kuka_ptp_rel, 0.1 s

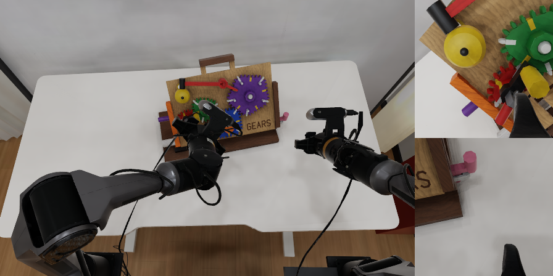R joints 15 87 -33 -58 11 71, 329 -254 167, 56 -1 -83, -2 -100 0, 39. L joints -57 109 -63 70 52 -69, 351 61 214, 75 16 -64, -31 -77 -56, 35. Camera 14 -10 873, 41 6 -91, 2 -100 -6

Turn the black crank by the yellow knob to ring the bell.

R: GRIP(39.8)
L: PTP_REL {A1 0.53, A2 0.56, A3 -0.10, A4 0.60, A5 -0.49, A6 -0.35}
L: GRIP(34.4)
